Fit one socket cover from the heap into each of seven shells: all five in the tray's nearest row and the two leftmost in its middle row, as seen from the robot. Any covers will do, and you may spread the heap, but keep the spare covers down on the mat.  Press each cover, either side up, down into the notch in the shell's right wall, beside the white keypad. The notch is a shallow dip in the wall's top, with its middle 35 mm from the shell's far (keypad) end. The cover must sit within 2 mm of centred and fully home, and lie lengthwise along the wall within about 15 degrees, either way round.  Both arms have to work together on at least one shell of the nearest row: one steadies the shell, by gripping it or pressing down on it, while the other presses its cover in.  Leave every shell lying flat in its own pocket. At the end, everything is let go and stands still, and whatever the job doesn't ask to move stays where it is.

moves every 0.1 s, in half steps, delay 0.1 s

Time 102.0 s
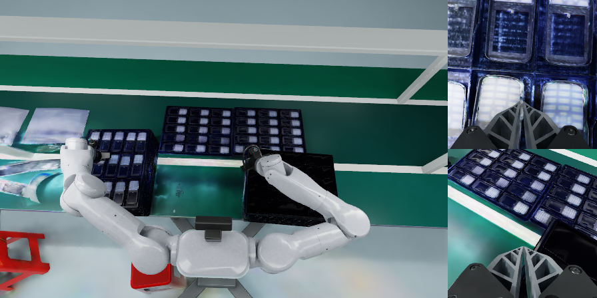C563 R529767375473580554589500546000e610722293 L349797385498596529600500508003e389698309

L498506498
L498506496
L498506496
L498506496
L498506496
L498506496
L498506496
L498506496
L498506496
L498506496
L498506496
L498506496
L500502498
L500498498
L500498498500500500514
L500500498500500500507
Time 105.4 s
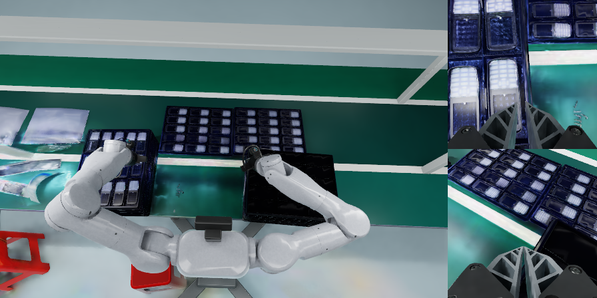C563 R529767375473580554589500546000e610722293 L405779374503595531600499492008e400671294

L618526476502514502500
L603558469500514502500
L589582467500514500500
L569604464498514500500
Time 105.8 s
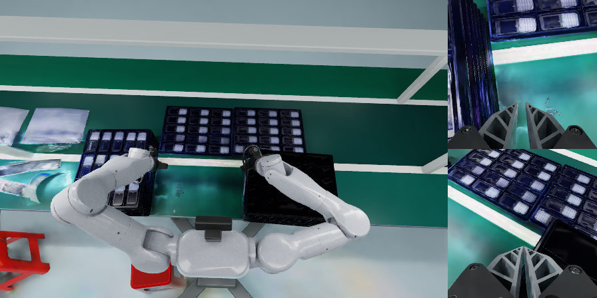C563 R529767375473580554589500546000e610722293 L424787370505594533599500484008e403670298

L553616464498514500500
L543622465498514500500
L539624465496512500500e517572588
L531610470496512500500e520570578
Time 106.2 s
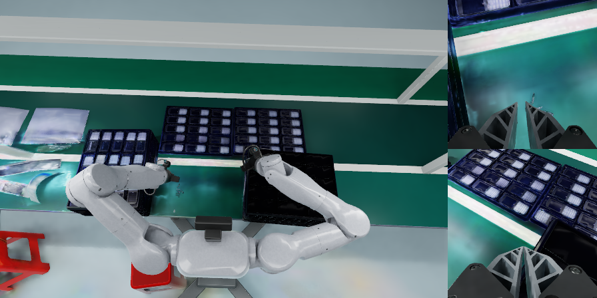C563 R529767375473580554589500546000e610722293 L436813364509594533597500474008e404682314

L520596478498514502500
L511568489500512500500
L504546494500512500500
L500520502500508500500
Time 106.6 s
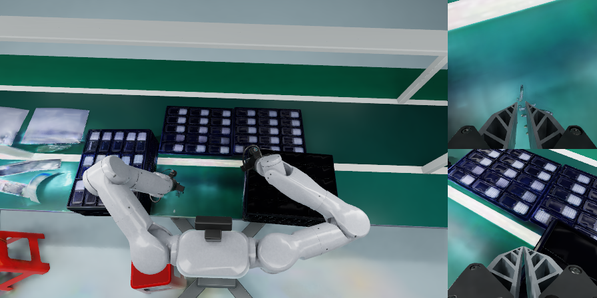C563 R529767375473580554589500546000e610722293 L439827361512594532594500466008e407692324

L500506502
hold
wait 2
L503510508
L505518514
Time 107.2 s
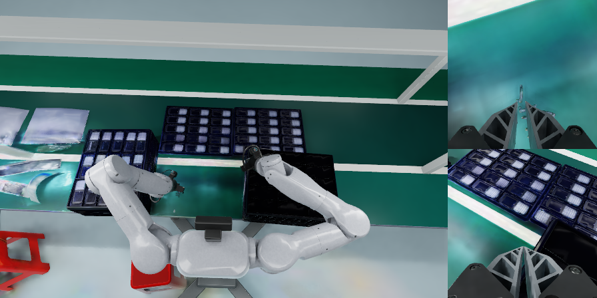C563 R529767375473580554589500546000e610722293 L439828361513594532593500464008e407694325

L505520514
L505516510
L505514508500502500500
L503508506
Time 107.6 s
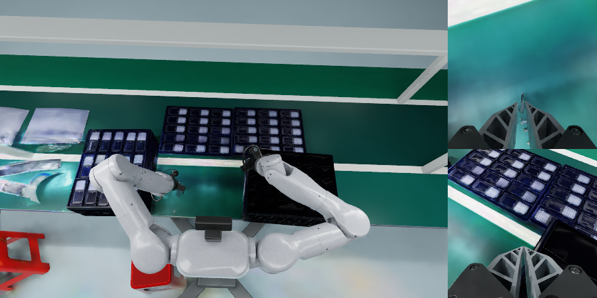C563 R529767375473580554589500546000e610722293 L440832364512594532593500464008e409697328

L502508502
L502510502
L502512502
L502508502
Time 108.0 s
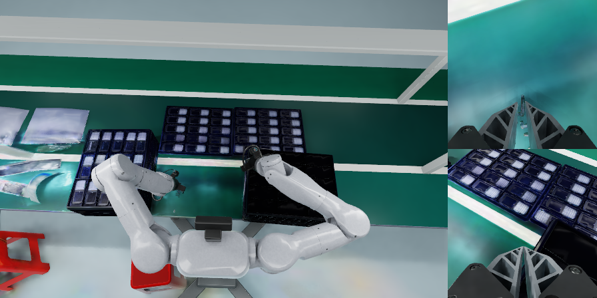C563 R529767375473580554589500546000e610722293 L440834364512594532593500464008e409699329

L502506500
L504504502
hold
hold
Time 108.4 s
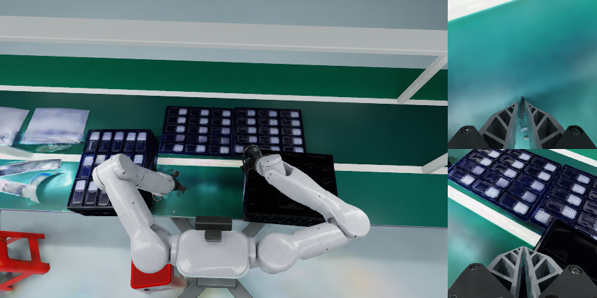C563 R529767375473580554589500546000e610722293 L440835364513594532593500463008e409700329

hold
hold
L500500500500500500493
L500500500500500500493
hold
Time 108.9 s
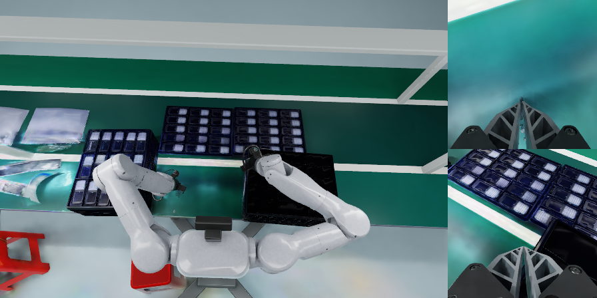C563 R529767375473580554589500546000e610722293 L440835365513594532593500463003e409700329

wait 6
L500482498
L500462498
L491424507502494500499
L485398511502490500499
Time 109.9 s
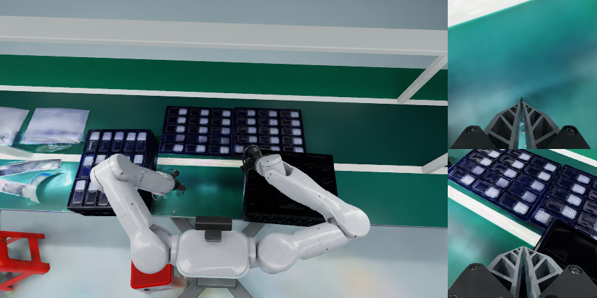C563 R529767375473580554589500546000e610722293 L440830364513594531593500464003e409695326

L474382520504488500499
L468376523504488500499
L460374527504488500499
L455374528504490500499
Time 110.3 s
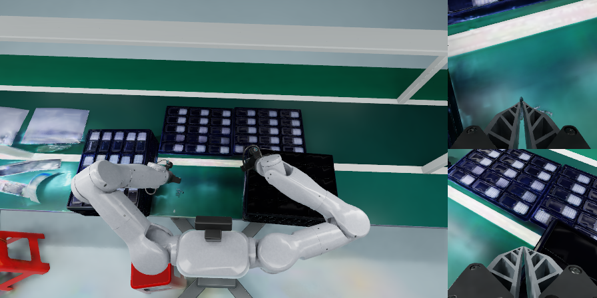C563 R529767375473580554589500546000e610722293 L435807366510594531596500471003e405679312

L437386529504488500499
L421396531504488500499
L399422532504488500499
L385440530504488500499
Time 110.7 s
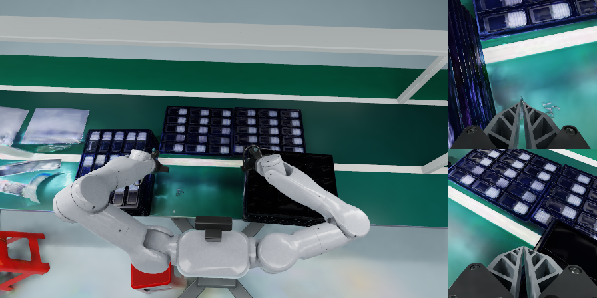C563 R529767375473580554589500546000e610722293 L419784371508594533598500478003e403670296

L374464523502486500499
L370478523504486500499
L370496519502486500499e480520502
L370504517502486500499e479526514
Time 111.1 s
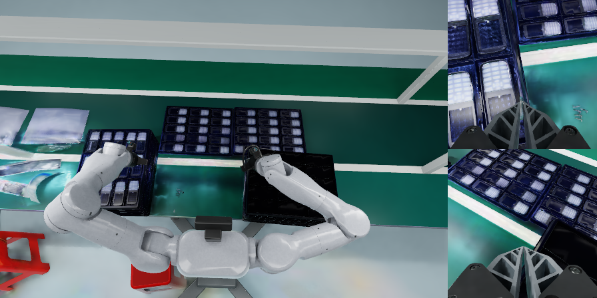C563 R529767375473580554589500546000e610722293 L394779376506594534599499486003e398672293

L368512515500486502499
L368514513500486502499
L368516513500486502499
L369518511500486500499
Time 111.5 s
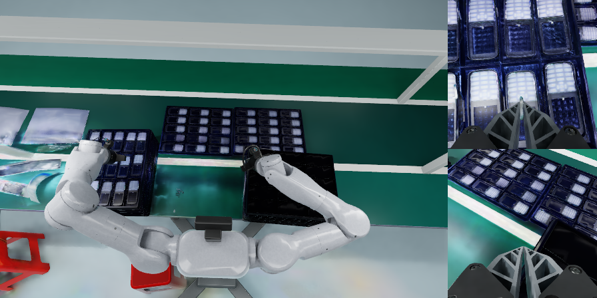C563 R529767375473580554589500546000e610722293 L372781379503594535600500493003e394678296

L369522511500488500499
L370524513500488502499
L387524511498486502499
L403524508498486502499
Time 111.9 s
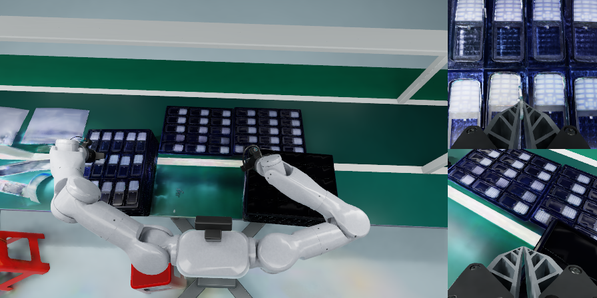C563 R529767375473580554589500546000e610722293 L347784381500594535600499501003e389691303

L431520504500488502499
L454516500500488502499
L478508500500494500499
L492502499
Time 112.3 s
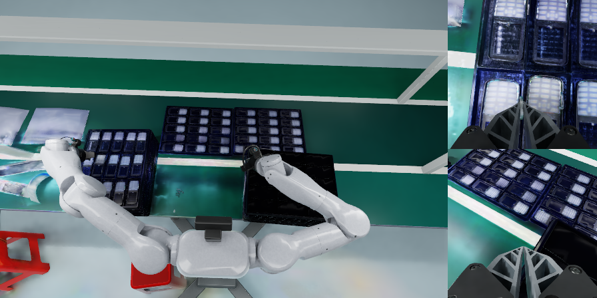C563 R529767375473580554589500546000e610722293 L334788383497594534600500509003e388701309

hold
hold
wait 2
L498510498
L498520498
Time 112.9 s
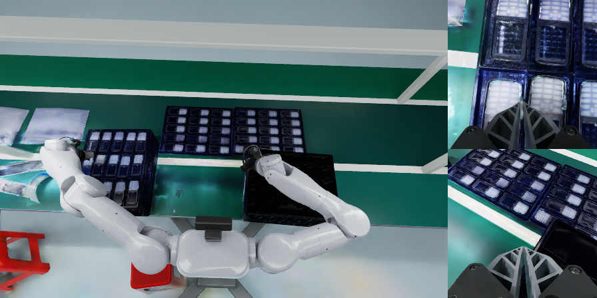C563 R529767375473580554589500546000e610722293 L334788383497594534600500509003e388702309

L500522498
L500518498
L498510500
L500510500
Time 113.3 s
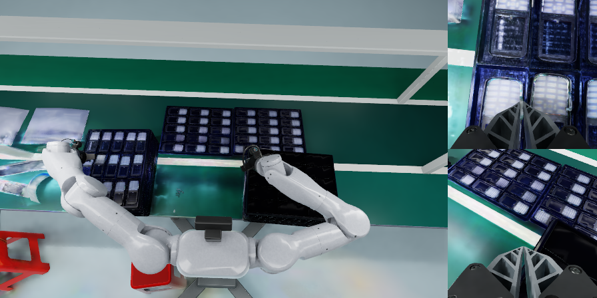C563 R529767375473580554589500546000e610722293 L334791382497594534600500509003e387703310

L500512500
L500512500
L500512500
L498510500
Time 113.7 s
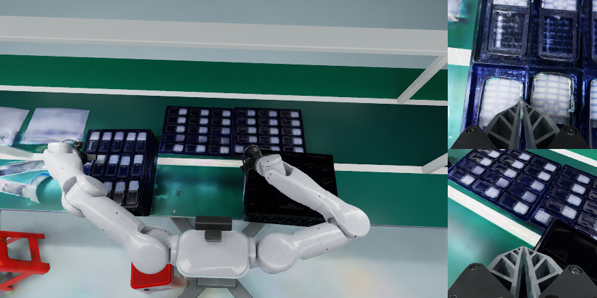C563 R529767375473580554589500546000e610722293 L334793382497594534600500509003e387704310

L498506500
hold
hold
hold
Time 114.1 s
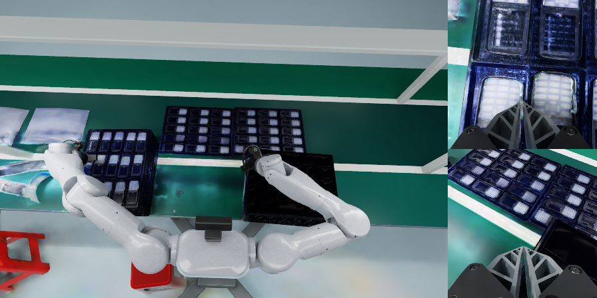C563 R529767375473580554589500546000e610722293 L334794382497594534600500509003e387705310

L496500500
L494500499
L492502499
L490504499
L494508498
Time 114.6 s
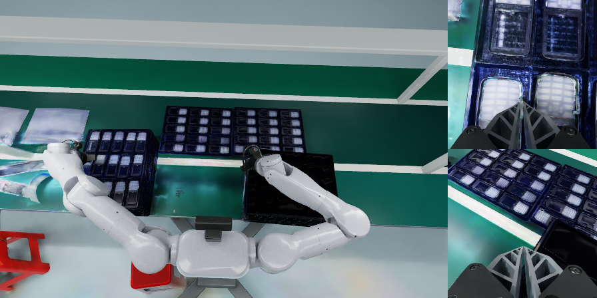C563 R529767375473580554589500546000e610722293 L333794383497594535600500509003e387706311

L498514498
L498514496
L498512496
L498512496
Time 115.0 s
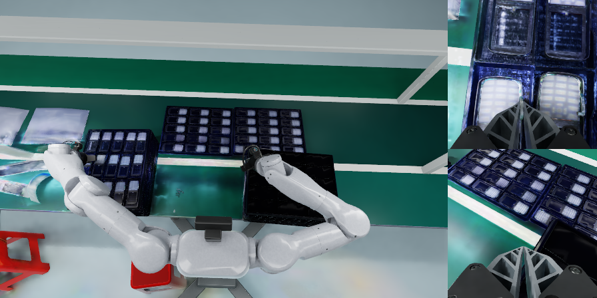C563 R529767375473580554589500546000e610722293 L333796383497594535600500509003e387708311

L498510496
L501508494
L501506494
L501506494
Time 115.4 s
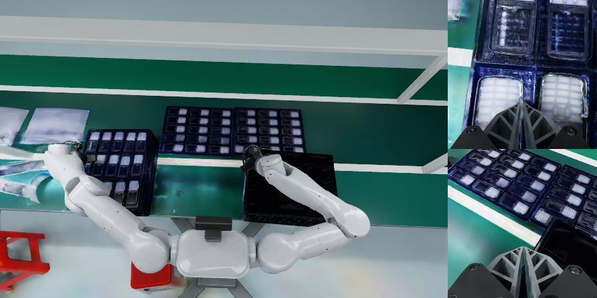C563 R529767375473580554589500546000e610722293 L332797383497594535600500509003e387708311

L501506494
L501506494
L501506494
L500506496
L500504496
L500504496
L500504496
L500504496
L500504496
L500504496
L500504496
L500504496
L500500496
L500498498
L500498498498498500514
L498498500498500500507
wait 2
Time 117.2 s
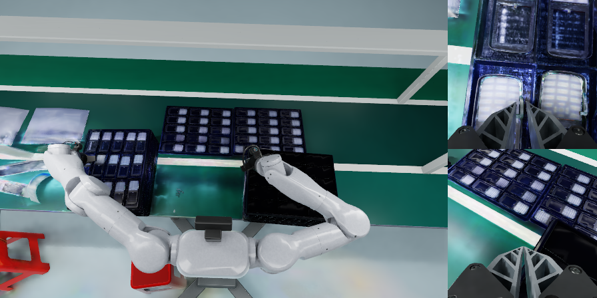C563 R529767375473580554589500546000e610722293 L332797382497594534600499510009e387709312

hold
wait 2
L502478502
L502456502
L509420493
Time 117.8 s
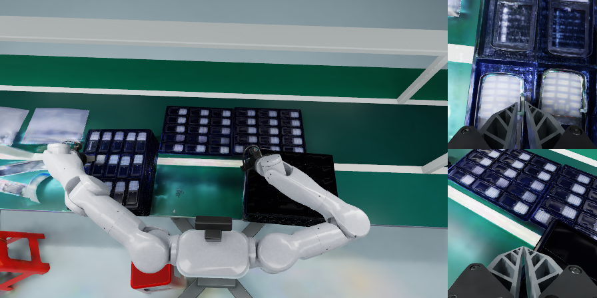C563 R529767375473580554589500546000e610722293 L332793382497594533600500509008e387704309

L518396481
L542406451502502500505
L563428423500506500505
L580450406498508496500
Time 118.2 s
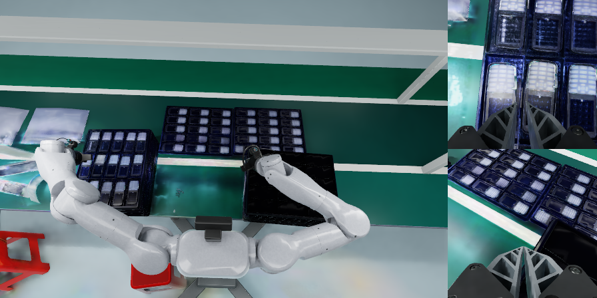C563 R529767375473580554589500546000e610722293 L340778371497595531600501507011e389688298

L577458402496510498500
L568468411496510498500
L557472424496508500500
L539482447494508499500
